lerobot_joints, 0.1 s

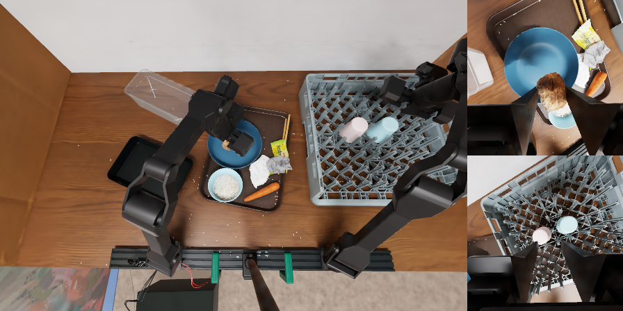R joints -26 123 132 -84 -8 -1, 421 -432 228, 29 2 -96, -39 -91 -14, 39. L joints -24 111 95 -65 8 14, 360 67 142, 8 -19 -98, -63 -77 10, 38. Camera 63 38 798, 35 2 -94, 0 -100 -2
{"right_j1.pos": -26.3, "right_j2.pos": 123.1, "right_j3.pos": 131.8, "right_j4.pos": -83.9, "right_j5.pos": -8.3, "right_j6.pos": -1.4, "right_grip.pos": 45, "left_j1.pos": -23.6, "left_j2.pos": 111.2, "left_j3.pos": 95.1, "left_j4.pos": -65.1, "left_j5.pos": 8.4, "left_j6.pos": 14.3, "left_grip.pos": 44}

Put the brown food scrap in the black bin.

{"right_j1.pos": -26.3, "right_j2.pos": 123.1, "right_j3.pos": 131.8, "right_j4.pos": -83.9, "right_j5.pos": -8.3, "right_j6.pos": -1.4, "right_grip.pos": 47, "left_j1.pos": -14.1, "left_j2.pos": 111.6, "left_j3.pos": 92.3, "left_j4.pos": -62.2, "left_j5.pos": 8.8, "left_j6.pos": 16.8, "left_grip.pos": 36}
